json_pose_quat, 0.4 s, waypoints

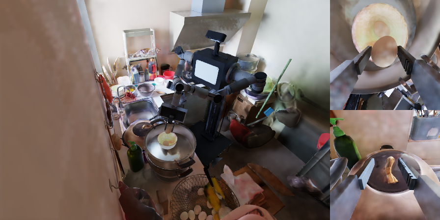R 569 -100 224, 92 -24 -32, -27 -96 -7, 40. L 600 140 335, 22 -2 -98, 55 -82 14, 42. Camera 1115 711 1113, -50 -60 -62, -76 64 0
{"right": {"position": [0.569, -0.100, 0.224], "rotation": [0.053, 0.801, -0.130, 0.582], "gripper": 0.040}, "left": {"position": [0.600, 0.140, 0.335], "rotation": [0.043, 0.948, 0.297, 0.103], "gripper": 0.042}}

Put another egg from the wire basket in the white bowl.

{"right": {"rotation": [0.053, 0.800, -0.132, 0.583]}, "left": {"position": [0.604, 0.134, 0.265], "rotation": [0.040, 0.948, 0.299, 0.100], "gripper": 0.034}}
